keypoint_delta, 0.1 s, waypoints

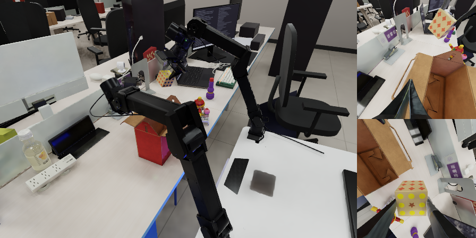R -51 396 900, -49 87 3, -54 -33 78, 56. L -177 458 740, 9 49 87, 99 1 -10, 0. Camera 688, 0 59 81, 100 0 0

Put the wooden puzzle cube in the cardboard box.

R496495442472484523507506448 L500500500500499499500499499
